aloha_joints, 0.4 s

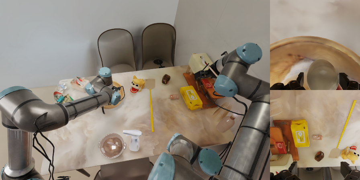R joints 45 -127 110 -94 -71 -40, 370 -480 431, 47 0 -88, 2 100 1, 88. L joints 46 -58 90 -122 -90 -89, 563 57 63, 0 0 -100, -71 70 0, 73. Camera -121 -24 1020, 62 -10 -78, -16 -99 0
[0.796, -1.010, 1.577, -2.136, -1.567, -1.560, 0.84, 0.779, -2.210, 1.925, -1.640, -1.236, -0.704, 1.00]

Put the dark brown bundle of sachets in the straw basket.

[0.769, -1.239, 1.710, -2.119, -1.436, -1.369, 0.83, 0.779, -2.210, 1.925, -1.640, -1.236, -0.704, 1.00]
